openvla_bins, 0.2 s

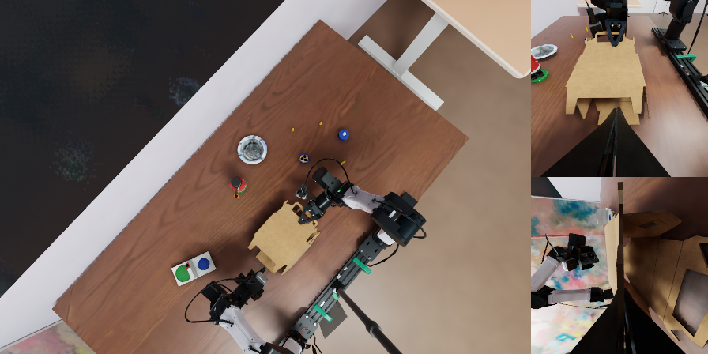R 134 161 1245, -71 66 22, 23 -7 97, 4. L -11 333 1194, 61 -54 58, 72 69 -11, 0. Camera 1345, -1 -13 -99

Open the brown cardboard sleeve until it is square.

128 128 127 128 127 128 0 128 128 128 128 128 128 0
